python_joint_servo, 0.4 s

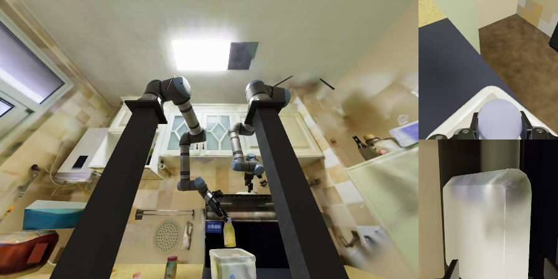R joints -79 -171 -107 57 82 96, 656 -354 524, 76 0 -65, -65 0 -76, 87. L joints -104 -186 -66 -35 48 116, 476 -140 300, -39 -59 -70, -84 55 0, 43. Camera -459 -25 305, 83 1 55, 0 -100 0
right.servo_j([-1.381, -2.982, -1.862, 0.991, 1.428, 1.684])
right.gripper.move(0.087)
left.servo_j([-1.819, -3.255, -1.155, -0.617, 0.836, 2.020])
left.gripper.move(0.043)

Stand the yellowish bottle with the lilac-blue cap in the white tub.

right.gripper.move(0.088)
left.servo_j([-1.841, -3.331, -1.071, -0.605, 0.830, 1.991])
left.gripper.move(0.003)
